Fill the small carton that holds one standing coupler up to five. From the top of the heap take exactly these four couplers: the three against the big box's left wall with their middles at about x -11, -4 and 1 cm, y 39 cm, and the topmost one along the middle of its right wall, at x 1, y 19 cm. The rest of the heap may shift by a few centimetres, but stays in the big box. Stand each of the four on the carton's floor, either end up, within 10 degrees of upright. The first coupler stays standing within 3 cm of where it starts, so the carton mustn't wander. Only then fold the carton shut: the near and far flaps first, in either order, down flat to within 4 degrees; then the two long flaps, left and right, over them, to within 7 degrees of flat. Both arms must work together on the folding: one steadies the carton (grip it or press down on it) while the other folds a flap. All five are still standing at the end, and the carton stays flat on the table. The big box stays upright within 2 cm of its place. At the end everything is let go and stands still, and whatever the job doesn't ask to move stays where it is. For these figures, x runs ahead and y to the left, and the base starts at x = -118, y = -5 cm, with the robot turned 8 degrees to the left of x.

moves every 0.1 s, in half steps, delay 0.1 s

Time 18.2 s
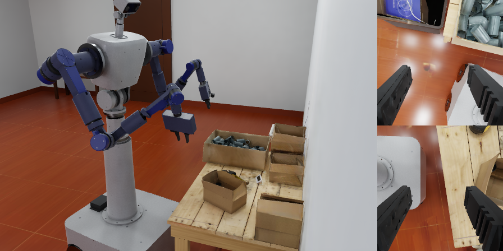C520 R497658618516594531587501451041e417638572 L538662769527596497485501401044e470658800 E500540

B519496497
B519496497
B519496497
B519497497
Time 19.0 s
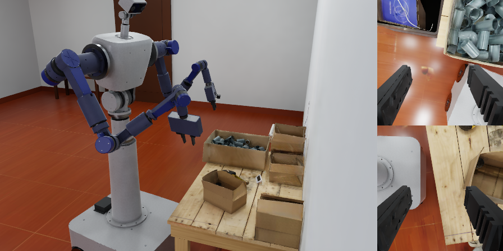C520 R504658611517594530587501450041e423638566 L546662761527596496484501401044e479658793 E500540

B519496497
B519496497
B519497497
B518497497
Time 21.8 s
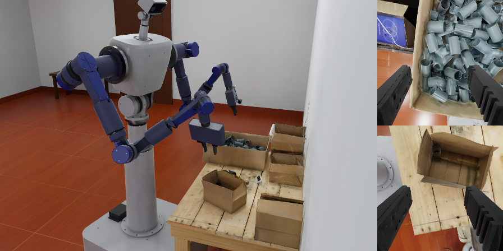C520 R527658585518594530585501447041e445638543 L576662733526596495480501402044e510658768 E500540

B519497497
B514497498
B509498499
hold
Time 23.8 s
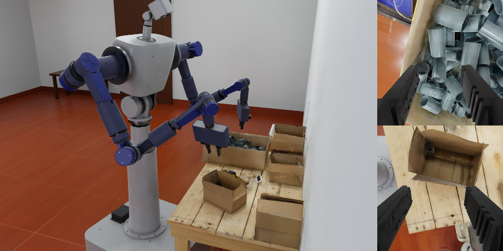C520 R530658582518594530584501446041e448638540 L585686733497599513505513401032e522658761 E517563

L504554505502492508500e501496512
L500538500e496496522
L500520500
L500504500
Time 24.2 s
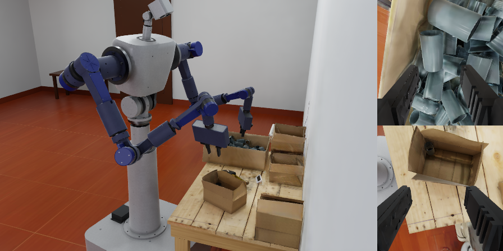C520 R530658581518594530584501446041e448638540 L586697733491599514509515402032e522658762 E517563

hold
hold
L497510503
L493518506
L491526511
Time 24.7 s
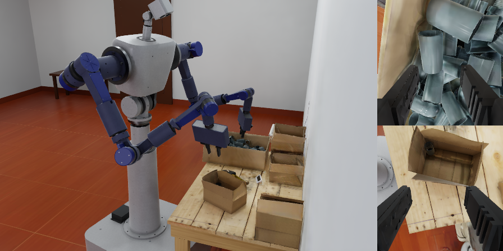C520 R530658581518594530584501446041e448638540 L586698734491599514509515401032e521658763 E517563

L489532512502502499500
L488528510
L490522509e489496520
L495512506e498496515
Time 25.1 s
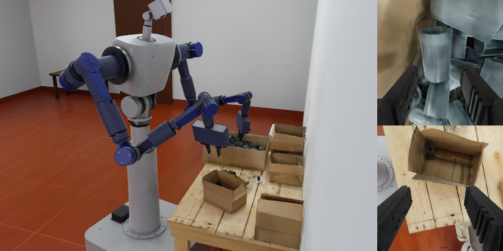C520 R530658581518594530584501446041e448638540 L584704736492599515508516402032e518657765 E517563

hold
hold
hold
L499508502
L498516507
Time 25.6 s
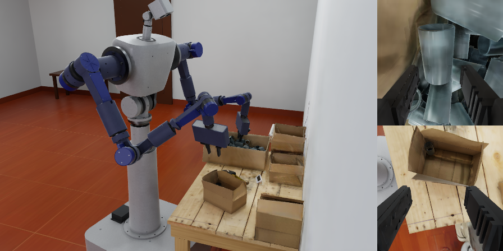C520 R530658581518594530584501446041e448638540 L583706736492599515508516402032e517657767 E517563

L498518507
L497518505
L497516505
L499516502
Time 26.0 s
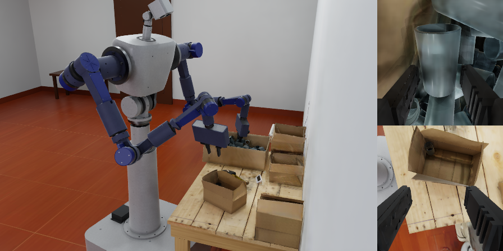C520 R530658581518594530584501446041e448638540 L583709737492599515508516402032e515657768 E517563

L500510500
hold
hold
hold
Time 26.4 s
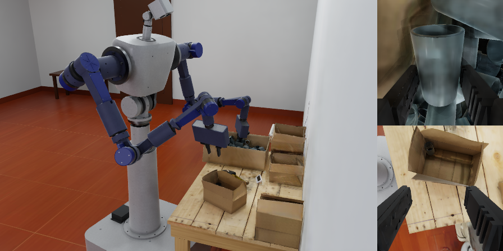C520 R530658581518594530584501446041e448638540 L583711738492599515508516402032e515657768 E517563

L500500500500498500495
L500500500500498500495
L500498500500500500491
L500498500500500500491
L500500500500500500491
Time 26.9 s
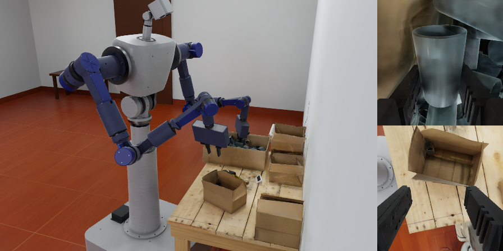C520 R530658581518594530584501446041e448638540 L583711738492598515508516402027e515657768 E517563

L500500500500500500495
L500500500500500500495
L500484500500500500495
L500466500500500500506
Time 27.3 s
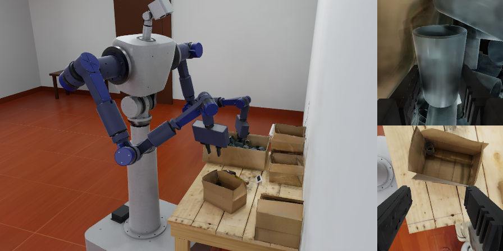C520 R530658581518594530584501446041e448638540 L583710738491598515508516402027e515657768 E517563

L500444494
L500428487
R506502519501500498500 L498434473491520496500
R513504538505500494500 L493444462481540493500
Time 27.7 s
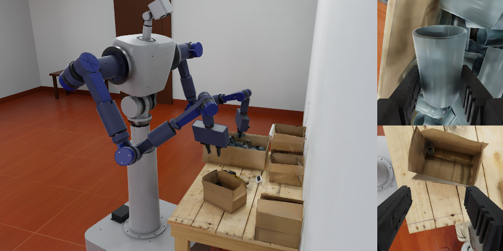C520 R530658582519594529584500446041e448639542 L583696734493599513502513401027e518656768 E517563

R521506563510500493500 L485450455477544492500e497486538
R526508580512500492500 L483454449476546490500e497486540
R531512597516500491500 L481460441476548490500
R534512609517500489500 L478466433477548492500
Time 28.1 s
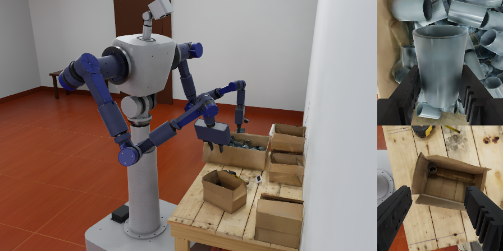C520 R536660599525589538584500446041e448642550 L579686723501600496467496406027e518655773 E517563

R535512613517500489500 L479478435477548492500
R537512612519500488500 L481484441476546490500
R535512613519500488500 L480488439476546490500
R535512613517500489500 L479492435477546492500
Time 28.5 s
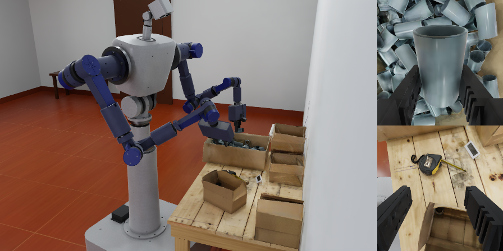C520 R544663623533580550584500445041e447645564 L575682709503597477435484426027e516654776 E517563

R532510601516500491500 L478494431477546492500
R528508588514500492500 L477496430476548490500
R522506567510500493500 L477496430476548490500
R515504550508500493500 L477494430477546492500
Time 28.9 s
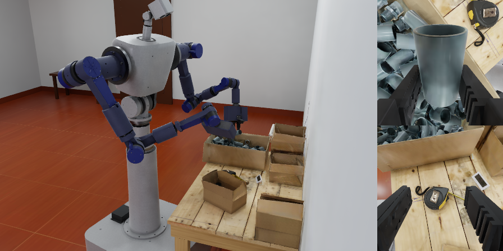C520 R550664640537573557584500445041e446646574 L571681695499592461413479454027e515653777 E517563

R507502525 L477494430477546492500
R502500506 L477494430476546490500
R500500500 L477494430476546490500
L477494428477546492500
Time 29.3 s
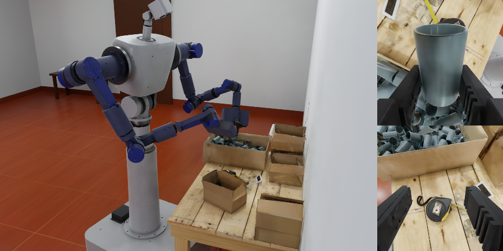C520 R551665645539571559584500445041e446646577 L565680680488584447402481492027e518653775 E517563

L477494430477548492500e539500476
L477494430476548490500e542500471
L477494430477546492500
L480494433479544492500
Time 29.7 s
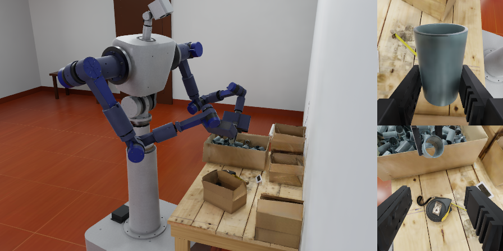C520 R551665645539571559584500445041e446646577 L560679665472575441406490531027e526654769 E517563

L484492444481534493500
L488494458486526496500
L494498479493514498500
L500498494
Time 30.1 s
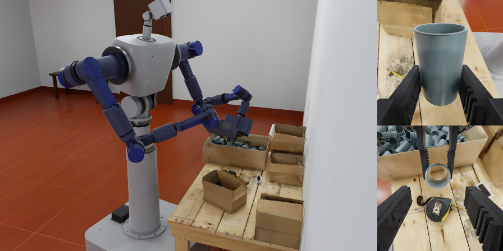C520 R551665645539571559584500445041e446646577 L557678654461569440416499554027e532654762 E517563

hold
hold
R507508508
R511516516
R517524522
